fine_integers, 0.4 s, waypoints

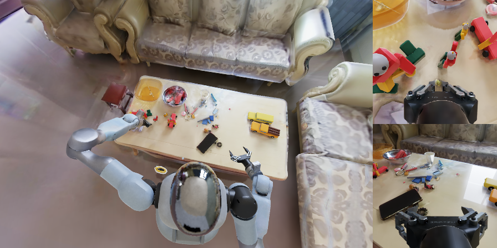R 303 -313 145, 79 25 -56, 30 -95 -1, 103. L 512 358 19, 32 -19 -93, -50 -86 1, 16. Camera 44 23 1186, 38 2 -92, 5 -100 0
30331,-31304,14480,-26208,-4024,-13848,10340,51199,35843,1938,28834,-7761,5568,1630

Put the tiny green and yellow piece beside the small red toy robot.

30331,-31304,14480,-26208,-4024,-13848,10340,51363,35809,1885,28835,-7770,5582,985
